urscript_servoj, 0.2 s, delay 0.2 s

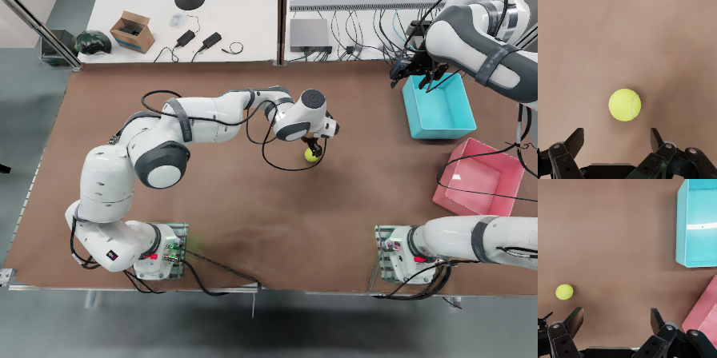R joints 3 -12 10 -116 1 104 16, 484 -414 389, -1 0 -100, -6 -100 0, 85. L joints -40 43 -23 -83 19 130 -9, 394 -119 129, 8 -12 -99, -86 -50 -1, 84. Camera -70 29 1035, 33 2 -94, 1 -100 -2
servoj([0.0438, -0.2130, 0.1681, -2.0214, 0.0216, 1.8194, 0.2790]) # right
rq_move(0) # right
servoj([-0.7014, 0.7490, -0.4082, -1.4451, 0.3276, 2.2608, -0.1507]) # left
rq_move(2) # left

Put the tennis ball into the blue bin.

servoj([0.0851, -0.2394, 0.2277, -2.1427, 0.0516, 1.9312, 0.3823]) # right
servoj([-0.5769, 0.4941, -0.4701, -1.7848, 0.2505, 2.3266, -0.1230]) # left
rq_move(0) # left
